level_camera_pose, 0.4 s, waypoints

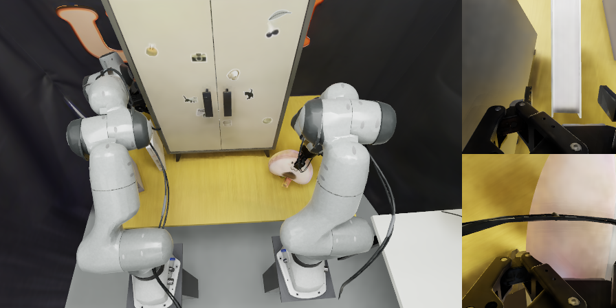R 303 1167 603, -35 94 -1, -42 -17 -89, 64. L -413 1055 764, 24 92 -31, -96 17 -23, 76. Camera 1313, -1 87 49, 100 1 0
R576792401465594499458483411064 L397764441524592469404517477076

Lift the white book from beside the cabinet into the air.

R562792392469595501457487411026 L398772438524592470404518477071
